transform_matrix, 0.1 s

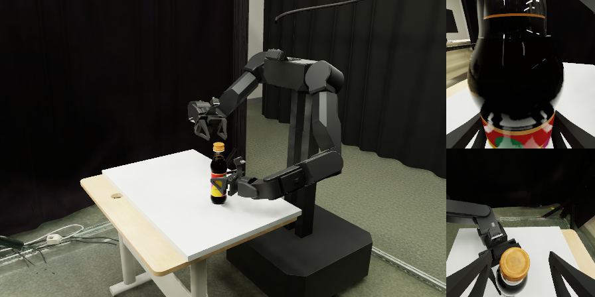R 497 146 261, 15 90 -41, 99 -11 13, 67. L 497 153 98, 40 -92 1, -92 -40 -2, 63. Camera 1218 1257 700, -53 -78 -34, -83 56 0
right matrix: -0.071 0.986 0.150 0.497 0.423 -0.106 0.900 0.146 0.903 0.127 -0.409 0.261; gripper: 0.067
left matrix: -0.028 -0.915 0.402 0.497 0.003 -0.402 -0.915 0.153 1.000 -0.025 0.014 0.098; gripper: 0.063

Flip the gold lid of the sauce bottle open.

right matrix: -0.073 0.986 0.148 0.496 0.426 -0.104 0.899 0.148 0.902 0.129 -0.413 0.261; gripper: 0.066
left matrix: 0.006 -0.909 0.418 0.498 -0.006 -0.418 -0.909 0.158 1.000 0.003 -0.008 0.085; gripper: 0.021
